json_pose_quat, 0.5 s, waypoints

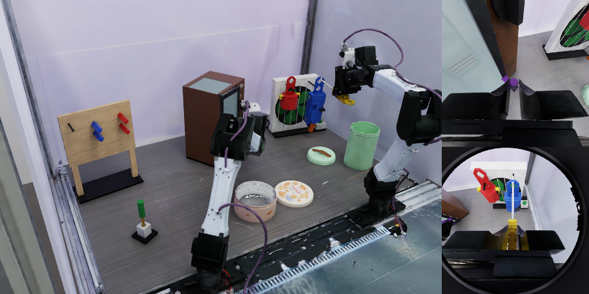R 355 -410 275, 88 -17 -45, -19 -98 1, 19. L 472 -88 110, 92 -32 -23, -33 -94 0, 16. Camera -624 606 853, 75 -40 -52, -47 -88 0
{"right": {"position": [0.355, -0.410, 0.275], "rotation": [0.052, 0.848, -0.079, 0.521], "gripper": 0.019}, "left": {"position": [0.472, -0.088, 0.110], "rotation": [0.106, 0.772, -0.129, 0.613], "gripper": 0.016}}

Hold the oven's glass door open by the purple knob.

{"right": {"position": [0.356, -0.410, 0.275], "rotation": [0.052, 0.848, -0.080, 0.522], "gripper": 0.000}, "left": {"position": [0.477, -0.088, 0.109], "rotation": [0.106, 0.766, -0.124, 0.622], "gripper": 0.000}}
